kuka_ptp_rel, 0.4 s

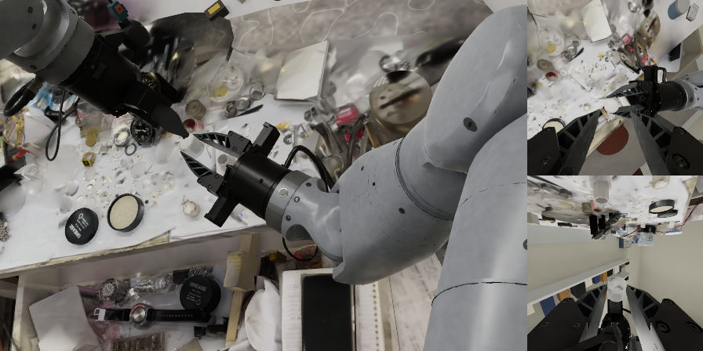R joints -16 -71 -49 -87 -112 58 33, 444 96 161, 61 79 9, -79 61 3, 25. L joints -26 -71 54 -73 -115 59 -31, 447 104 204, -17 -21 -96, -59 -76 27, 43. Camera 99 -229 725, 42 34 -84, -6 -92 -40

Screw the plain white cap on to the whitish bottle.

R: PTP_REL {A1 -2.69, A2 2.54, A3 4.69, A4 -0.06, A5 -1.89, A6 -3.47, A7 -2.20}
R: GRIP(19.0)
L: PTP_REL {A1 -1.60, A2 -1.63, A3 3.60, A4 -0.84, A5 -2.77, A6 -2.74, A7 -0.82}
L: GRIP(42.1)
